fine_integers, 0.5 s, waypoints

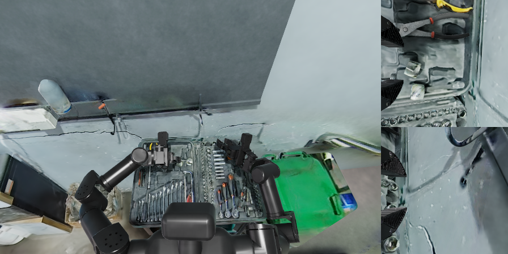R 598 -200 339, 80 42 -43, 26 -88 -39, 48. L 505 83 300, 34 -19 -92, -6 -98 18, 51. Camera -85 -8 1469, 57 -1 -82, -4 -100 -1
59777,-20038,33903,-23139,-431,-13024,4797,50473,8310,29967,29018,-449,5209,5150

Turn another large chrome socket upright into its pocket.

51636,-19494,39884,-16790,-81,-12683,4816,51795,5693,24929,30007,-6787,4604,5180
